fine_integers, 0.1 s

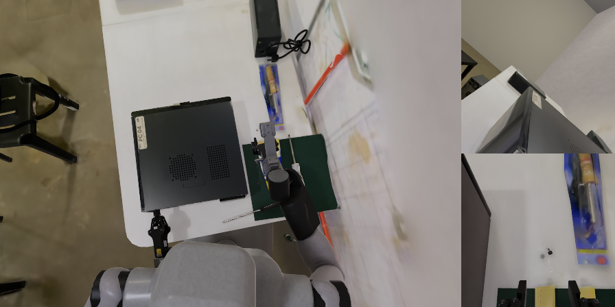R 439 -118 98, 68 13 -72, 18 -98 0, 42. L 168 219 165, 97 22 -1, 17 -70 70, 6. Camera 167 -18 1154, 20 1 -98, 5 -100 0
43859,-11829,9755,-28431,-2631,-11379,4237,16833,21911,16524,17540,9549,19067,579

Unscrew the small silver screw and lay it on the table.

43856,-11842,9733,-28424,-2628,-11378,4298,16667,21846,16615,16215,10660,17977,0
